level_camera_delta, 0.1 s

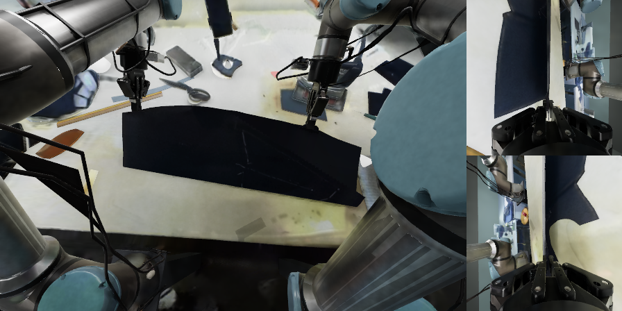R 211 487 318, -14 70 -70, 14 71 69, 9. L -332 502 406, -14 69 -70, -14 -72 -68, 9. Camera 650, -3 91 41, 100 3 0

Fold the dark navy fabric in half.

R501502503498501500491 L501502503498500500491
